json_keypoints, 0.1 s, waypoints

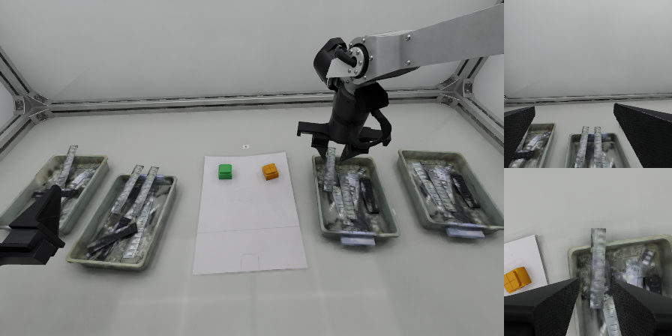R 413 -197 82, 23 -6 -97, -24 -97 0, 35. L 240 284 206, 100 -5 0, -5 -100 1, 88. Camera 35 -21 456, 69 0 -73, -3 -100 -3
{"right": {"points": [385.9, -190.3, 198.4, 419.9, -170.5, 81.7, 406.6, -224.1, 81.8]}, "left": {"points": [120.6, 290.8, 205.2, 237.5, 230.3, 206.1, 243.4, 338.2, 205.2]}}

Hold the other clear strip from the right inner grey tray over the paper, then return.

{"right": {"points": [389.7, -193.5, 175.1, 423.4, -173.5, 58.3, 410.0, -227.8, 58.5]}, "left": {"points": [120.5, 290.9, 206.0, 237.3, 230.3, 206.6, 243.3, 338.2, 205.7]}}
